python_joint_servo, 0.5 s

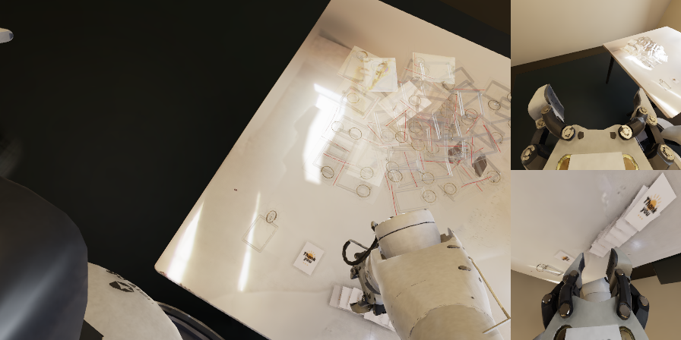R joints -128 72 97 -109 114 33 24, 364 -234 46, -4 9 -100, -64 -77 -4, 40. L joints 101 -57 -153 -121 2 -30 -80, 354 458 309, 90 -34 -28, -35 -94 2, 126. Camera 115 -188 962, 33 23 -92, 57 -82 0
right.servo_j([-2.233, 1.258, 1.699, -1.911, 1.997, 0.574, 0.416])
right.gripper.move(0.040)
left.servo_j([1.768, -0.989, -2.669, -2.106, 0.040, -0.520, -1.403])
left.gripper.move(0.126)

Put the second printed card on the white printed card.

right.servo_j([-2.206, 1.171, 1.571, -1.858, 2.161, 0.645, 0.378])
right.gripper.move(0.041)
